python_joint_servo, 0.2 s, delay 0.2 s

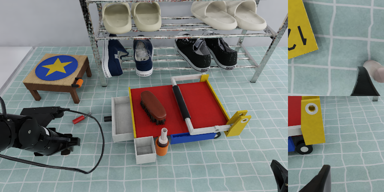R joints 0 0 2 -2 24 4, 170 -301 129, 93 -2 -38, -3 -100 -2, 100. L joints -7 81 -33 4 26 -11, 270 287 50, 33 0 -94, 3 -100 1, 42. Camera 6 48 538, 69 0 -72, -1 -100 -1
right.servo_j([-0.003, 0.003, 0.035, -0.041, 0.424, 0.069])
right.gripper.move(0.100)
left.servo_j([-0.118, 1.407, -0.571, 0.070, 0.456, -0.184])
left.gripper.move(0.042)

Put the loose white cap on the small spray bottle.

left.servo_j([-0.116, 1.459, -0.541, 0.102, 0.369, -0.207])
